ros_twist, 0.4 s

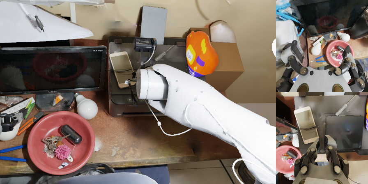R 599 -181 262, 60 -5 -80, -3 -100 4, 13. L 461 244 305, 82 -12 -56, -15 -99 -1, 121. Camera 144 5 1037, 44 -18 -88, -8 -98 16

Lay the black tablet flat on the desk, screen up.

right_twist: {linear: {x: 0.080, y: -0.083, z: 0.000}, angular: {x: 0.01, y: -0.04, z: -0.24}}
right_gripper: {position: 0.012}
left_twist: {linear: {x: 0.000, y: 0.000, z: 0.000}, angular: {x: 0.00, y: 0.00, z: 0.00}}
left_gripper: {position: 0.121}
